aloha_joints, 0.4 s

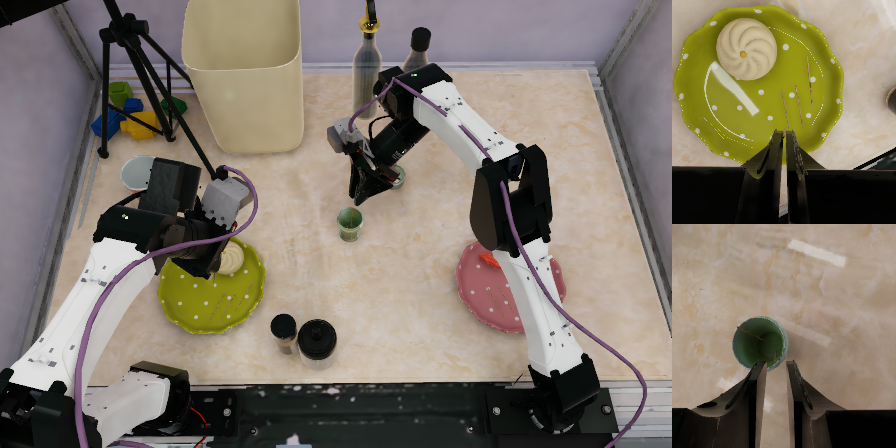R joints 26 143 133 -85 -54 -87, 365 3 97, -42 71 -57, 90 41 -15, 13. L joints -13 63 50 -51 10 19, 218 236 133, 37 -27 -89, -57 -82 1, 1. Camera -159 30 953, 48 1 -88, -1 -100 -1
[-0.235, 1.096, 0.874, -0.897, 0.172, 0.336, 0.01, 0.448, 2.498, 2.317, -1.483, -0.945, -1.526, 0.15]

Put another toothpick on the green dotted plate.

[-0.178, 1.086, 0.746, -0.820, 0.091, 0.241, 0.00, 0.445, 2.483, 2.273, -1.462, -0.999, -1.548, 0.15]
